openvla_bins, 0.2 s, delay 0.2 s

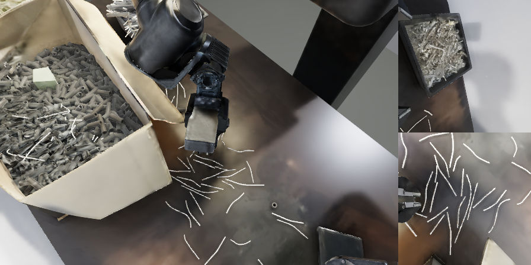R 13 28 660, -4 67 74, -99 -14 7, 9. L 176 263 402, -73 59 35, -43 -79 43, 107. Camera 620, 0 -46 -89

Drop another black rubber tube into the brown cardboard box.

127 125 123 128 128 128 0 128 128 128 128 128 128 255
